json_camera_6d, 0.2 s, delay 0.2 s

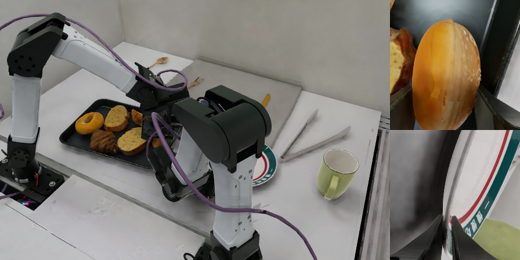R 75 132 891, 50 -7 86, 28 -93 -24, 6. L -102 22 995, 5 24 97, 99 9 -8, 40. Camera 709, 0 -75 -66
{"right": {"position": [0.075, 0.132, 0.891], "rotation": [-0.819, -0.364, 0.444, 0.280, -0.929, -0.243], "gripper": 0.006}, "left": {"position": [-0.102, 0.022, 0.995], "rotation": [0.110, -0.967, 0.231, 0.993, 0.095, -0.076], "gripper": 0.040}}

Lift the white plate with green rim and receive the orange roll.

{"right": {"position": [0.077, 0.073, 0.847], "rotation": [-0.842, -0.344, 0.415, 0.262, -0.934, -0.243], "gripper": 0.000}, "left": {"position": [-0.104, -0.030, 0.947], "rotation": [0.143, -0.962, 0.233, 0.988, 0.124, -0.095], "gripper": 0.029}}
